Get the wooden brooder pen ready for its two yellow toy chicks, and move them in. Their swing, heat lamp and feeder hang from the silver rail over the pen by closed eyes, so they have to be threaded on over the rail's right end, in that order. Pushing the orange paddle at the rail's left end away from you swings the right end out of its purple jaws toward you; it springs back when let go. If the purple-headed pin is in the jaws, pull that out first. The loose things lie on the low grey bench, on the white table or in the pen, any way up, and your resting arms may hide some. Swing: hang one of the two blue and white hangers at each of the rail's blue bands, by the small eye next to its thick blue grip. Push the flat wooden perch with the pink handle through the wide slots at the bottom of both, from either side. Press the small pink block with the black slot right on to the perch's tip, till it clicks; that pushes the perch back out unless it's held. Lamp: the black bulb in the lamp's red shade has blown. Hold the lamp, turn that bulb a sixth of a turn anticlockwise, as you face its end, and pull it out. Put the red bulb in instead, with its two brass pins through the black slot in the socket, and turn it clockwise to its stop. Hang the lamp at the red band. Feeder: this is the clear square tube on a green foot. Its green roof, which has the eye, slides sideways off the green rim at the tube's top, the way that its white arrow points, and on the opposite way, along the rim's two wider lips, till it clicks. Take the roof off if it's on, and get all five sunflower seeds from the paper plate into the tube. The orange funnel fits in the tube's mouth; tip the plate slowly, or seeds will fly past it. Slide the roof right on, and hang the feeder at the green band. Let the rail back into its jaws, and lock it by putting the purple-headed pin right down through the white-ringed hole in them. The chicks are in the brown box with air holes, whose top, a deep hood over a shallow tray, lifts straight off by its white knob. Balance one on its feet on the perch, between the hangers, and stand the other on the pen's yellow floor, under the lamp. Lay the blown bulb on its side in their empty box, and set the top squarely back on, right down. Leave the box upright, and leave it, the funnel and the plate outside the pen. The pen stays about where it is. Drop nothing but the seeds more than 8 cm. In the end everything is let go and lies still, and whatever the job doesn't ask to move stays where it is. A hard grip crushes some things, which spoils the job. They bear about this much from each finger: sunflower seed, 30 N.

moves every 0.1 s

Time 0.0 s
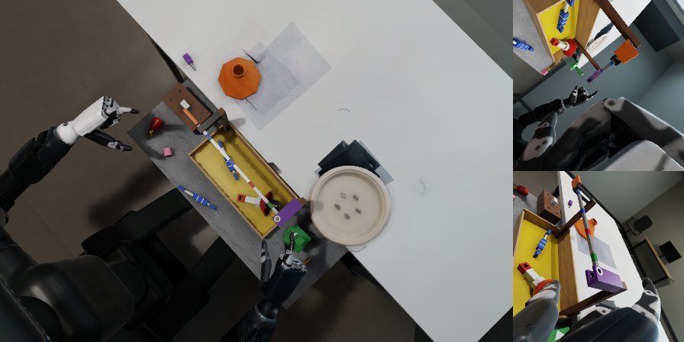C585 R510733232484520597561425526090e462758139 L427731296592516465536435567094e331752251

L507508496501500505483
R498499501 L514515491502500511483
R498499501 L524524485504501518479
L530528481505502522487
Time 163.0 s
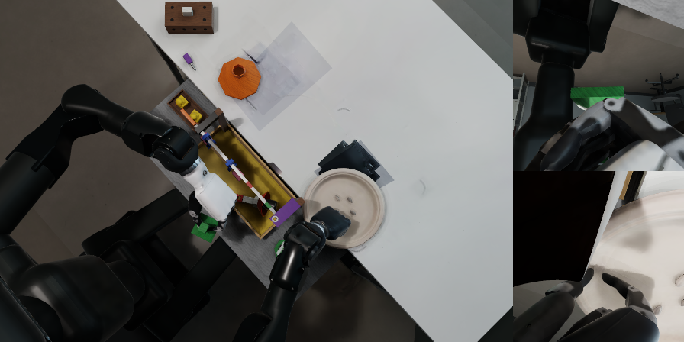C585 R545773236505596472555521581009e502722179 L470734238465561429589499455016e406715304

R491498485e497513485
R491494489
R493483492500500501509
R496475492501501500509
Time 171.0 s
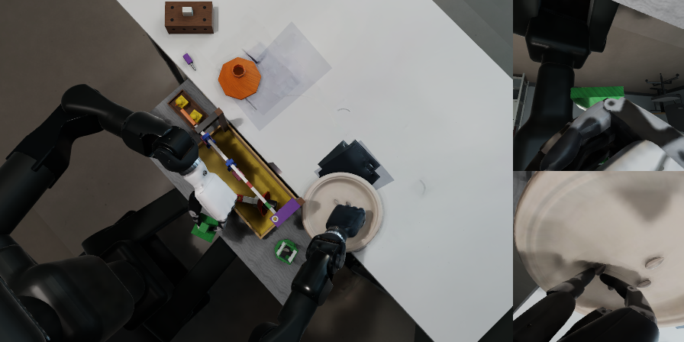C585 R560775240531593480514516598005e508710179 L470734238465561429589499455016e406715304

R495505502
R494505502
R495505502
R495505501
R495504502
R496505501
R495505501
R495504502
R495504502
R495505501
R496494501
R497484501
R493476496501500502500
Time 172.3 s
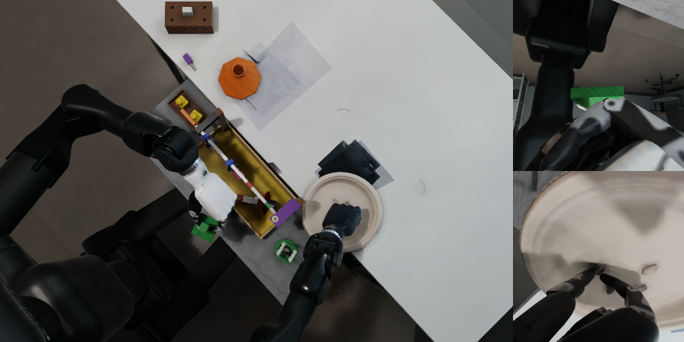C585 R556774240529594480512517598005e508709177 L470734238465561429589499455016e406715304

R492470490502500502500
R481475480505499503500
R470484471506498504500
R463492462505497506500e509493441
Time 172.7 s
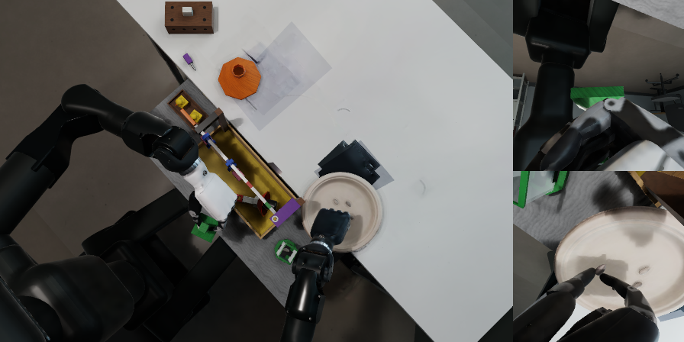C585 R544765237524597489507509599005e512707162 L470734238465561429589499455016e406715304

R462496458504497507500e505492444
R467492463504497505500
R470492468504498505500
R471494472504498505500
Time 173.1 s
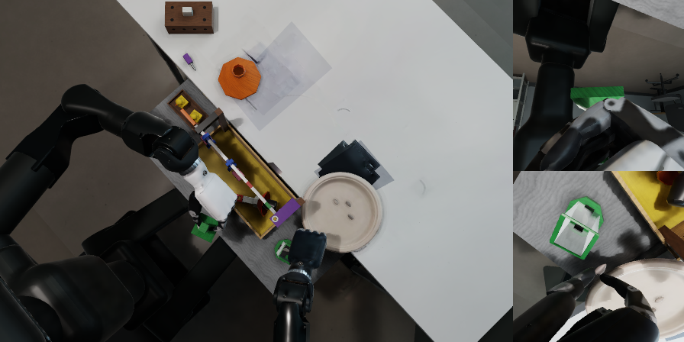C585 R529763226516599496501504600005e513705146 L470734238465561429589499455016e406715304

R472494474504498504500
R482502482503499503500
R491510489
R498508494
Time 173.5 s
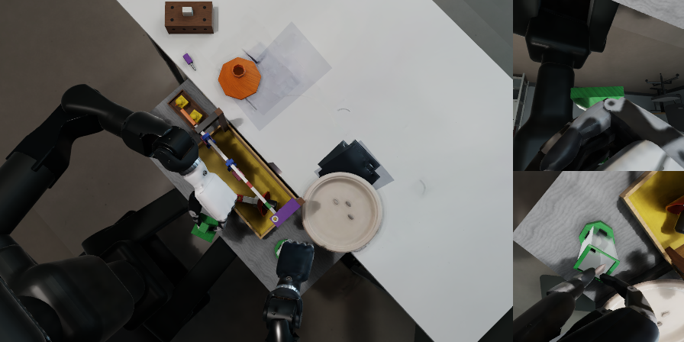C585 R522765220512599500499500600005e511706138 L470734238465561429589499455016e406715304

R500502498
R502498501
R502497501
R502497501
R502497501
R502498501
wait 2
R501500500500499500510
R500500500500499500510
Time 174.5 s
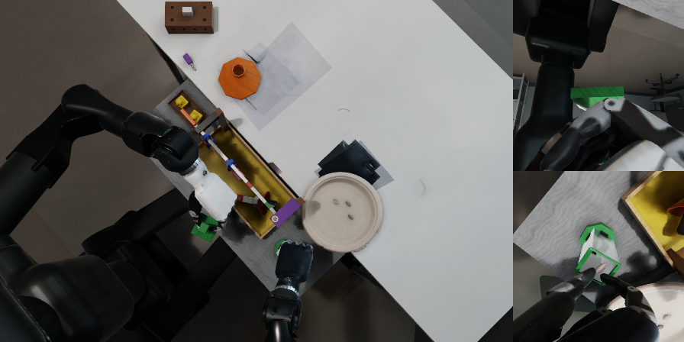C585 R521765220512599500499500600006e511707138 L470734238465561429589499455016e406715304

R500500500500500500505
hold
hold
hold
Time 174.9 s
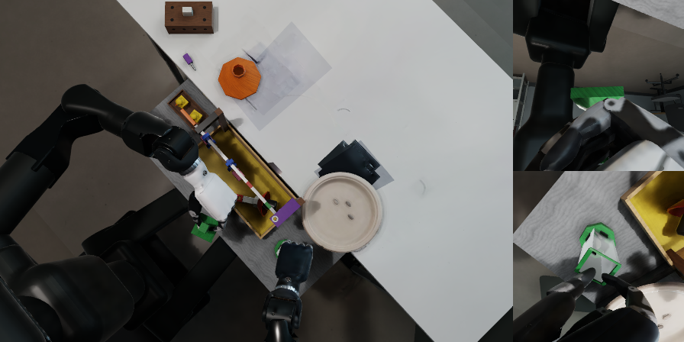C585 R521765220512599500499500600008e511707138 L470734238465561429589499455016e406715304

R500500500500500500513
R500500500500500500513
R500500500500500500508
hold
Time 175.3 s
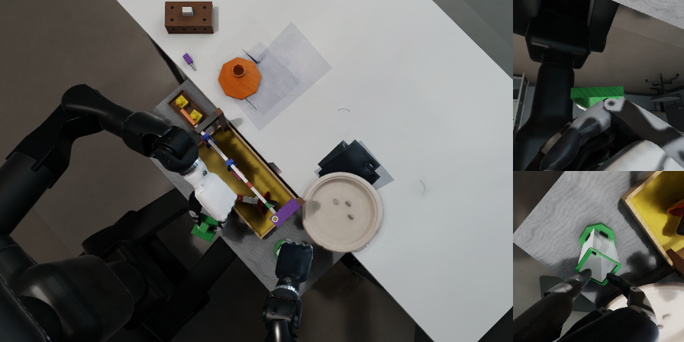C585 R521765220512599500499500600018e511706138 L470734238465561429589499455016e406715304

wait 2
R501498499
R501496499
R508492506500504501500
R515489514501508502500
R527492528504514503500
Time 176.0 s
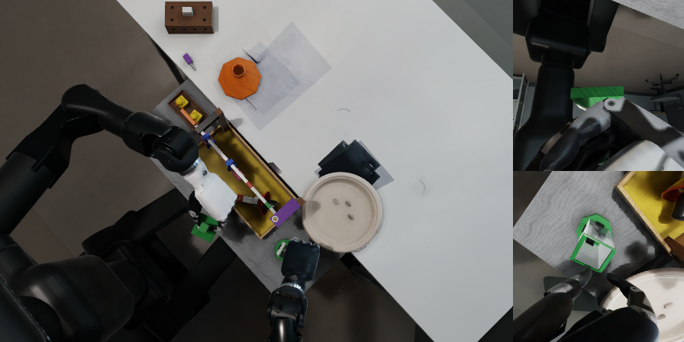C585 R527762222511599500507499600018e512706141 L470734238465561429589499455016e406715304

R534497538506518505500e500515537
R536501545506520506500e497518546
R533504548506520507500
R529509550507519509500
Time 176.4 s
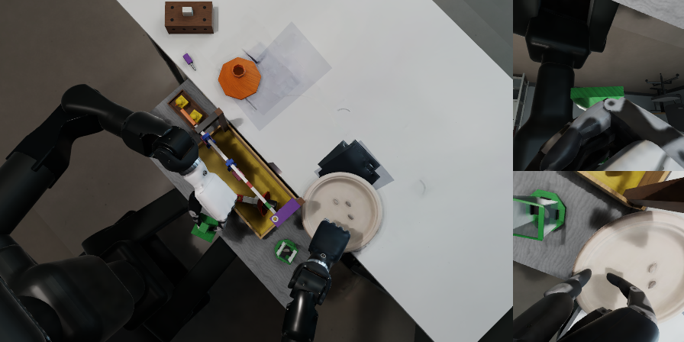C585 R544763236505600505536493593018e511711157 L470734238465561429589499455016e406715304

R528510553508520510500
R523513551507518510500
R518515551506515510500
R506518538504509507500
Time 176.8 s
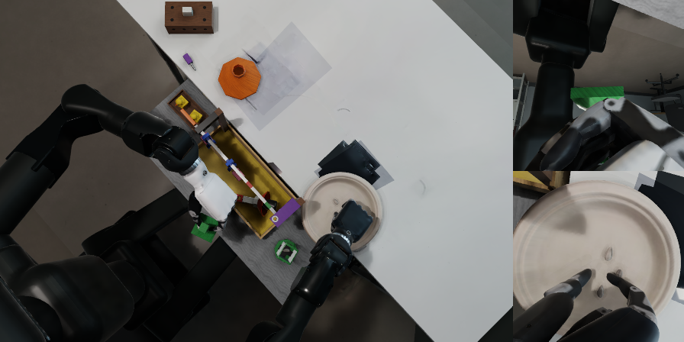C585 R557769249496599513560492580018e506713179 L470734238465561429589499455016e406715304

R496519527503503503500
R492516517
R493513508
R496508504500500501491
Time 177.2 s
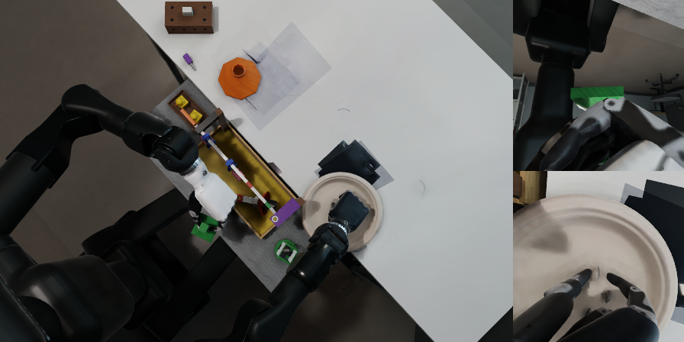C585 R556775254494599515561492579018e501714189 L470734238465561429589499455016e406715304

R498506502500500501491
R498506502500500500491
R498506502500500500494
R497505502
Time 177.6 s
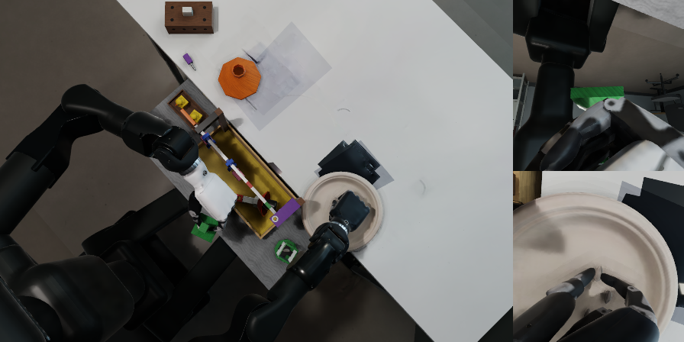C585 R556775255495599515561491579006e500713192 L470734238465561429589499455016e406715304

R497504502
R496504501
R496504501
R496504500
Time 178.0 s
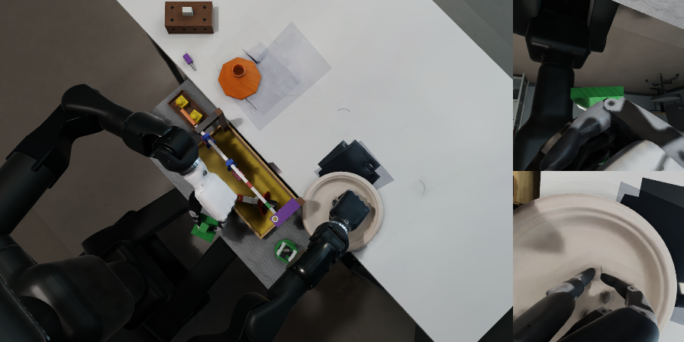C585 R556775255495599515561491579006e500713193 L470734238465561429589499455016e406715304

R497504500
R497504500
R497503500
R497503500
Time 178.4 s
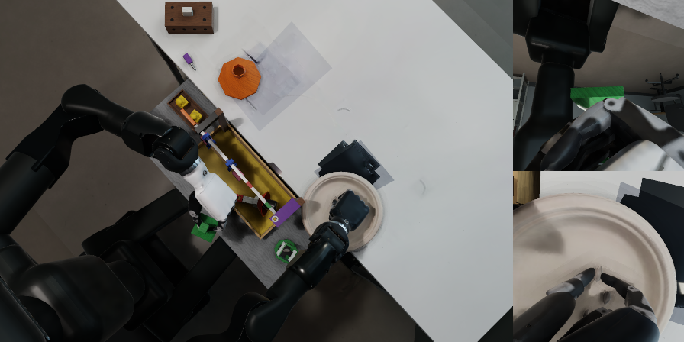C585 R556775255495599515561491579006e500713193 L470734238465561429589499455016e406715304

R498504499
R498503499
R497503500
R498503500
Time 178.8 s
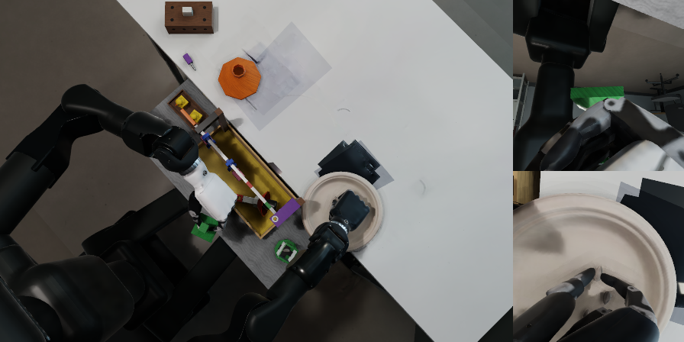C585 R556775255495599516561491579006e500713192 L470734238465561429589499455016e406715304

R498503499
R497503500
R498503500
R498503499
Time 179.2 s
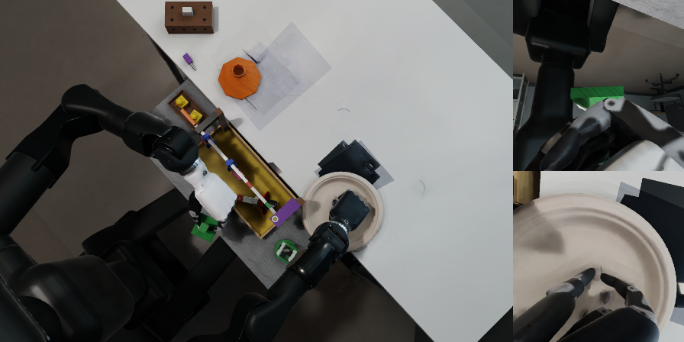C585 R556775255495599516561491579006e500713192 L470734238465561429589499455016e406715304

R497503500
R497503500
R498503499
R498503499
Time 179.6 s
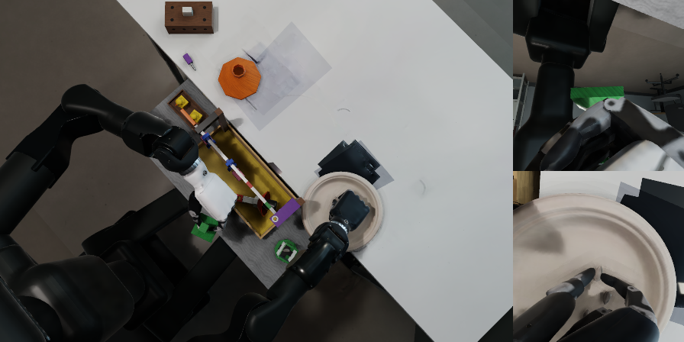C585 R556775255495599516561491579006e500713192 L470734238465561429589499455016e406715304

R498493499
R498483498
R495476488499498500500
R496471478499497499500
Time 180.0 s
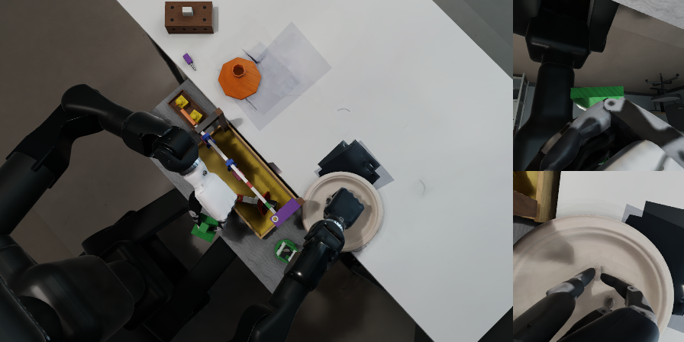C585 R551771256492599514558493581006e504714184 L470734238465561429589499455016e406715304

R487478462498494498500
R478485452497493497500
R474491445495492497500
R474493443495491497500
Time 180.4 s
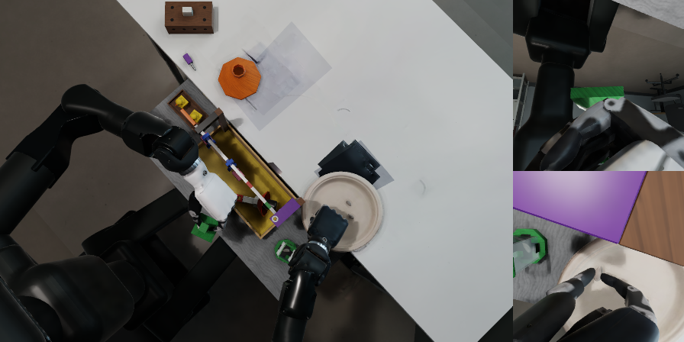C585 R537766242492599509546496588006e509715162 L470734238465561429589499455016e406715304

R474492446495491496500
R474492447495492496500
R476491453496492497500
R478491458496493497500
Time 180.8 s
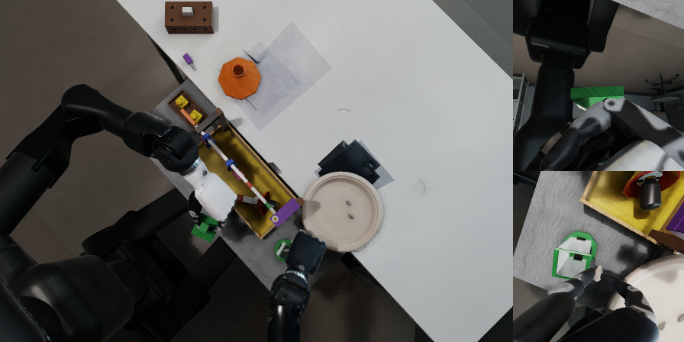C585 R524763225494600502533500594006e510714145 L470734238465561429589499455016e406715304

R490498471497497497500e492508474
R495507483499499499500
R497509491
R499502497
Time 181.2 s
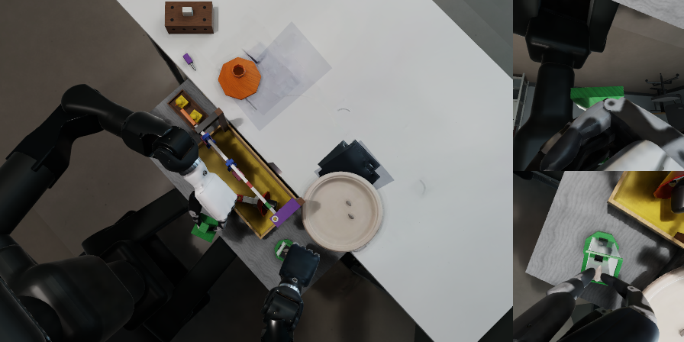C585 R521766218495600499532502595006e507717139 L470734238465561429589499455016e406715304

R503496501
R503494502
R503494502
R504494502
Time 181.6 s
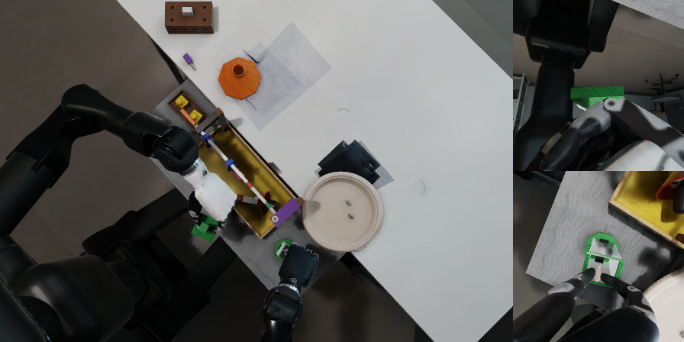C585 R521766219495600499532502595006e507717139 L470734238465561429589499455016e406715304

R504496501
R503497501
R502498500
hold
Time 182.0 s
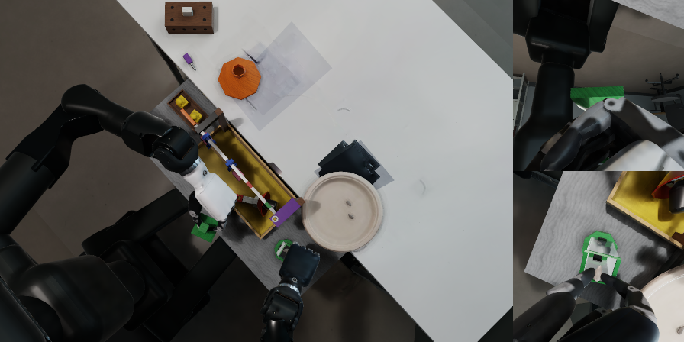C585 R522765219495600500531501595006e508717139 L470734238465561429589499455016e406715304

hold
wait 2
R500500500500500500510
R500500500500500500510
hold
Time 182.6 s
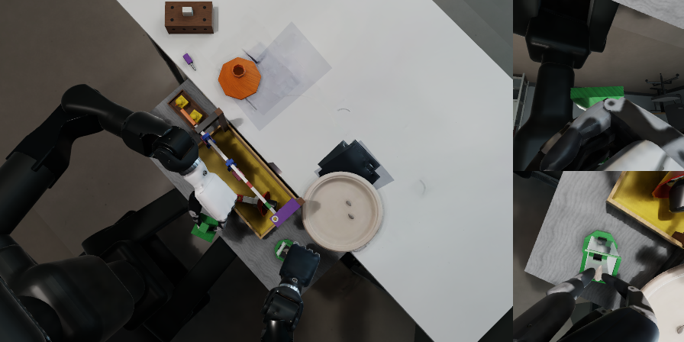C585 R522765219496600500531501595008e508717139 L470734238465561429589499455016e406715304

hold
hold
hold
R500500500500500500514
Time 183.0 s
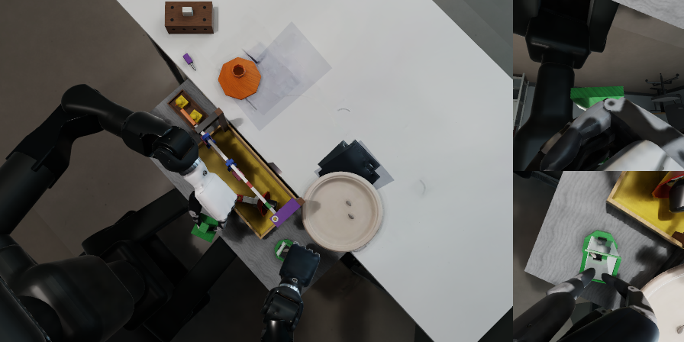C585 R522765219496600500531501595010e508716139 L470734238465561429589499455016e406715304

R500500500500500500514
R500500500500500500508
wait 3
R500497500
R500495500
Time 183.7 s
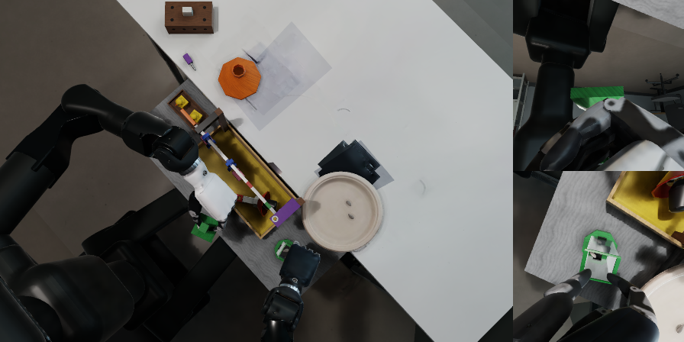C585 R522765219496600500531501595018e508716139 L470734238465561429589499455016e406715304

R511495505497504499500
R521497509494507498500e500508523
R534499518493510497495e500510537
R533508524492511498495
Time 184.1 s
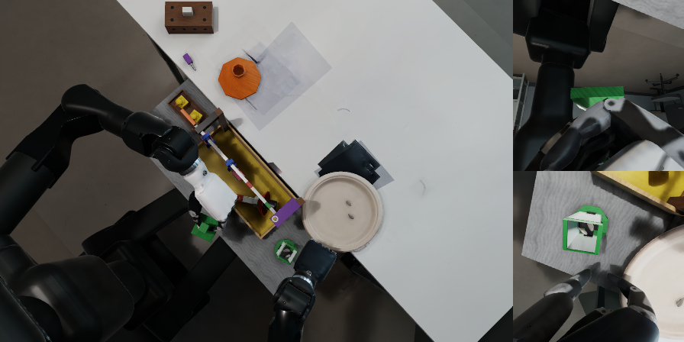C585 R534764221500600491542508590018e508717148 L470734238465561429589499455016e406715304

R536510527491512498493
R541506530491513496494
R539505530492511496495
R532506530494509497500e490497560
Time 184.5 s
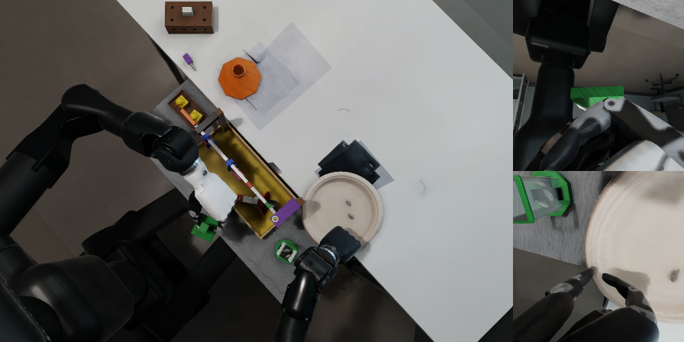C585 R552768227503597477559517579009e508716166 L470734238465561429589499455016e406715304

R516513523497505498500e487507542
R497524516
R489522503
R492514491
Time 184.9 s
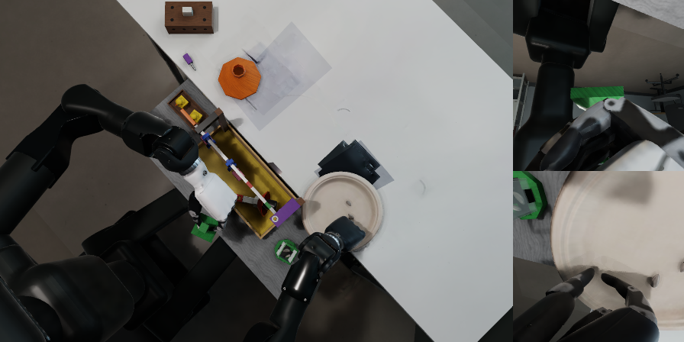C585 R553774231504597476560517578008e505718175 L470734238465561429589499455016e406715304

R495506483
R496503479
R496503477e497514479
R496504477e495516480
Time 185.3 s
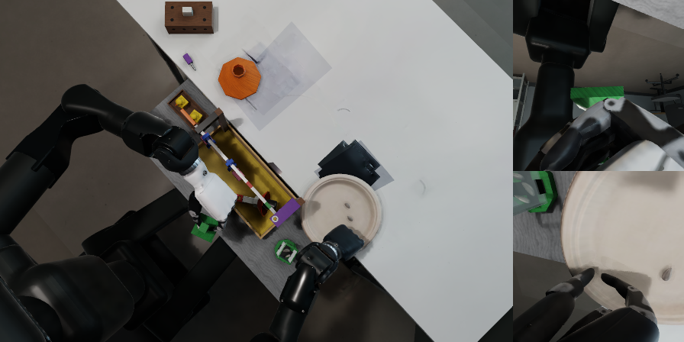C585 R553772226505597477561515578008e506721168 L470734238465561429589499455016e406715304

R492502482
R493495487
R497483489500501501511
R498477489500502500511
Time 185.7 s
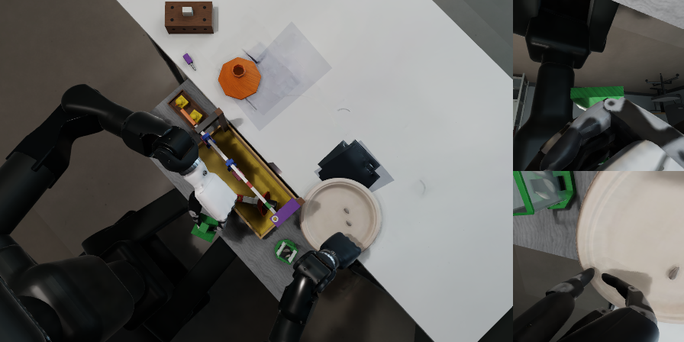C585 R550769221503597475560518578010e506722163 L470734238465561429589499455016e406715304

R499479488500502500513e502499489
R499482489500501500511e501501490
R497493493500500501507
R497502495
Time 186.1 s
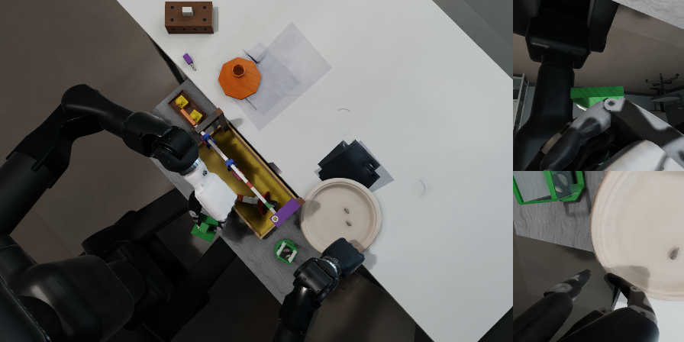C585 R550763219504597476561517577018e507721161 L470734238465561429589499455016e406715304

R497503497
R497502499
R498502499
R498502499
R499501499
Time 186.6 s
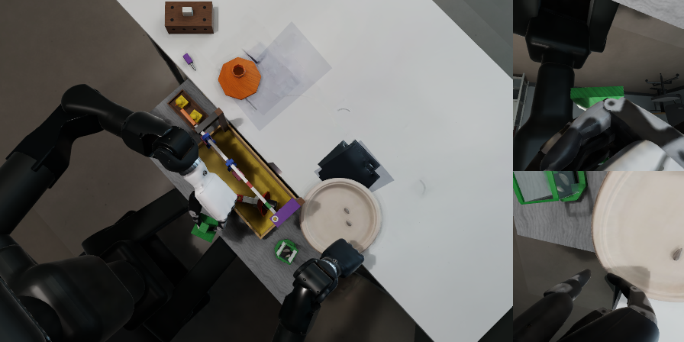C585 R550763218503597476561517577019e507721160 L470734238465561429589499455016e406715304

hold
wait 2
R503502510503501501500
R506504521507502501500
R510506536512503502500
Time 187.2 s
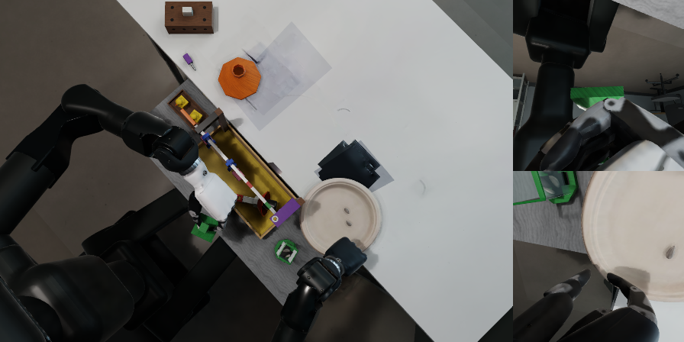C585 R553765221501598482564513576019e506721163 L470734238465561429589499455016e406715304

R513506547516504503500
R515506553518505503500
R515507556518505504500
R512507553516504504500
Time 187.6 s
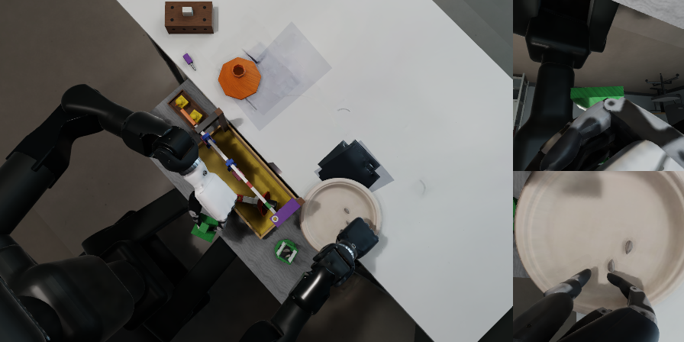C585 R561769238497600505570498572019e503720177 L470734238465561429589499455016e406715304

R509506549515503503500
R503509534509501501500
R497513519503500501500
R496511511501499500496
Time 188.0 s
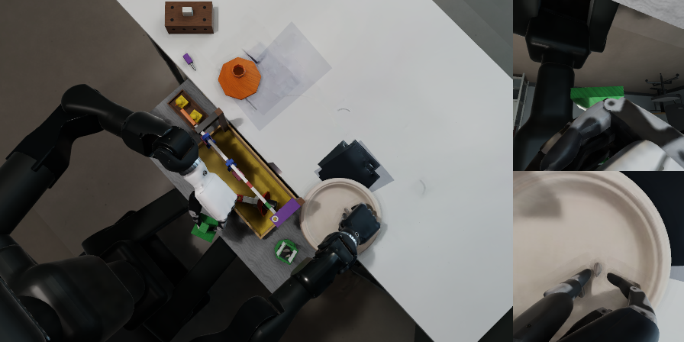C585 R563774247496599515571493570019e501715190 L470734238465561429589499455016e406715304

R497507507
R498504506501499500492
R498504504500499500493
R497505503500500500493
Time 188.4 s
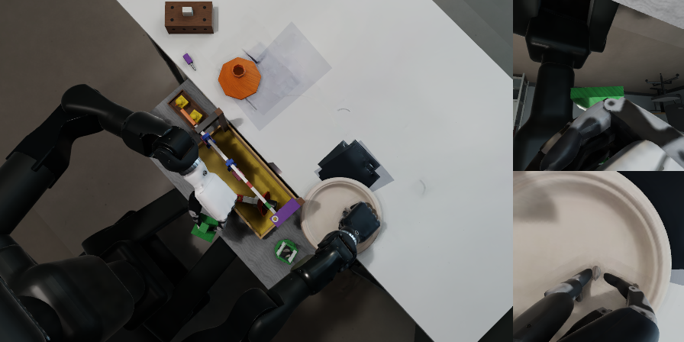C585 R564775248496599516571491570011e500711194 L470734238465561429589499455016e406715304

R497506504500500500495
R496506504
R496505503
R496504503
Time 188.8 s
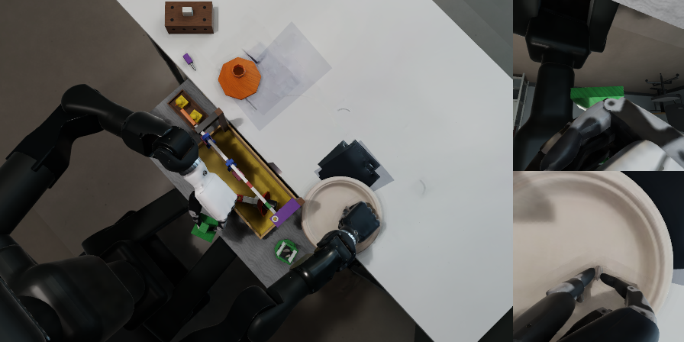C585 R564775248497599516572490569006e499711195 L470734238465561429589499455016e406715304

R496504503
R496504503
R496504503
R496504503
R496504502
R496504502
R497504502
R497504502
R497504503
R497504502
R497504502
R497504502
R497503502
R497504502
R508490499501502499500e502493502
